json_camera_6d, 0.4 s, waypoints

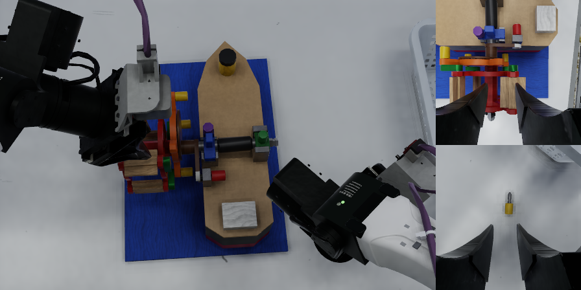R 226 98 814, 56 -18 81, 64 71 -29, 30. L -94 -7 719, 76 19 63, 7 93 -37, 33. Camera 860, 1 -37 -93
{"right": {"position": [0.226, 0.098, 0.814], "rotation": [0.520, -0.682, -0.514, 0.641, 0.710, -0.292], "gripper": 0.030}, "left": {"position": [-0.094, -0.007, 0.719], "rotation": [0.651, -0.320, -0.688, 0.067, 0.928, -0.368], "gripper": 0.033}}

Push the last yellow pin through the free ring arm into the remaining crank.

{"right": {"position": [0.232, 0.106, 0.824], "rotation": [0.553, -0.671, -0.494, 0.587, 0.735, -0.341], "gripper": 0.030}, "left": {"position": [-0.094, -0.006, 0.719], "rotation": [0.651, -0.319, -0.689, 0.067, 0.928, -0.367], "gripper": 0.033}}
